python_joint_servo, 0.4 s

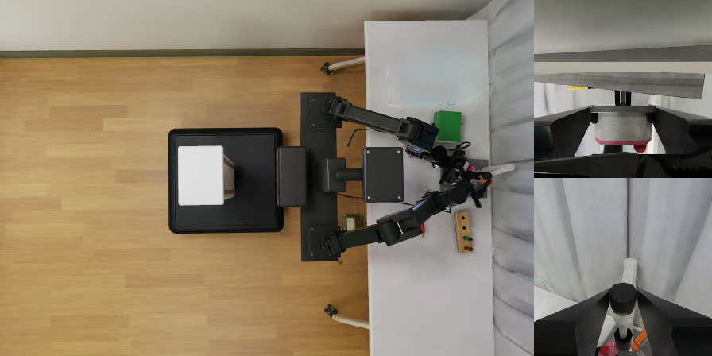R joints 24 123 70 43 -2 -178, 543 3 252, 89 43 -17, 44 -90 -1, 30. L joints -22 158 75 74 5 0, 552 21 55, 89 -43 -14, 44 90 0, 68. Camera -266 -50 1983, 2 2 -100, 100 1 2
right.servo_j([0.412, 2.144, 1.222, 0.743, -0.038, -3.115])
right.gripper.move(0.030)
left.servo_j([-0.389, 2.751, 1.312, 1.290, 0.091, 0.005])
left.gripper.move(0.068)

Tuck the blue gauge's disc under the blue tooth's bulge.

right.gripper.move(0.016)
left.servo_j([-0.396, 2.760, 1.320, 1.300, 0.107, 0.003])
left.gripper.move(0.050)
